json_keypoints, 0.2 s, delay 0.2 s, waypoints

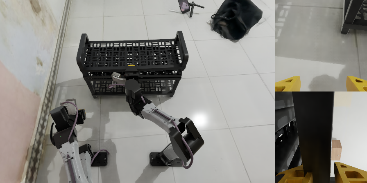R 403 -13 308, 100 3 1, -1 2 100, 18. L 218 286 159, 75 12 -64, 17 -99 1, 47. Camera -117 -35 940, 51 -1 -86, 0 -100 2
{"right": {"points": [282.8, -17.3, 306.9, 402.9, -13.8, 288.9, 402.7, -13.0, 326.4]}, "left": {"points": [127.2, 271.5, 236.6, 223.3, 253.2, 159.5, 212.0, 319.4, 159.0]}}

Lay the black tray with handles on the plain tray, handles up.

{"right": {"points": [286.8, -12.2, 293.3, 406.8, -9.4, 283.6, 406.8, -9.3, 303.6]}, "left": {"points": [128.2, 270.4, 236.3, 224.0, 252.6, 158.7, 212.6, 318.7, 158.4]}}
